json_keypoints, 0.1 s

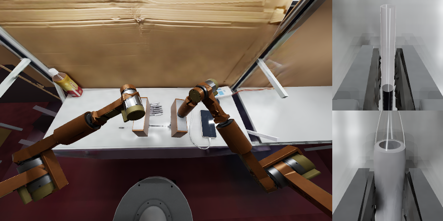R 540 -94 28, -1 22 -98, -100 -3 1, 9. L 538 35 35, 0 -5 -100, 100 3 0, 5. Base. Camera 346 -64 558, 48 0 -88, 3 -100 1
{"right": {"points": [541.6, -119.6, 145.5, 554.8, -93.2, 28.3, 525.6, -94.0, 28.4]}, "left": {"points": [537.6, 41.0, 154.7, 550.0, 35.0, 34.8, 525.4, 34.4, 34.8]}, "base": [0.0, 0.0, 0.000]}

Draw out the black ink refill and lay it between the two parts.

{"right": {"points": [543.0, -112.0, 145.0, 555.1, -93.5, 26.3, 527.4, -94.5, 26.6]}, "left": {"points": [535.5, 49.9, 142.6, 546.8, 35.8, 23.4, 524.7, 34.9, 23.5]}}
